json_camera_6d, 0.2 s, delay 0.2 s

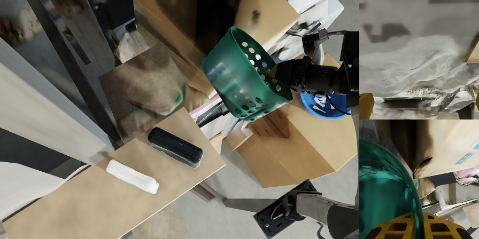R 228 -110 734, -72 -20 66, 63 20 75, 4. L -339 382 592, -46 -55 69, 84 -53 14, 94. Camera 859, 0 -25 -97
{"right": {"position": [0.228, -0.110, 0.734], "rotation": [0.284, -0.959, 0.013, 0.632, 0.197, 0.749], "gripper": 0.004}, "left": {"position": [-0.339, 0.382, 0.592], "rotation": [-0.293, -0.644, -0.707, 0.836, -0.532, 0.138], "gripper": 0.094}}

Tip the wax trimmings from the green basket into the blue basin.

{"right": {"position": [0.172, -0.132, 0.729], "rotation": [0.032, -0.986, -0.164, 0.766, -0.081, 0.638], "gripper": 0.000}, "left": {"position": [-0.339, 0.382, 0.592], "rotation": [-0.291, -0.644, -0.708, 0.836, -0.531, 0.139], "gripper": 0.094}}
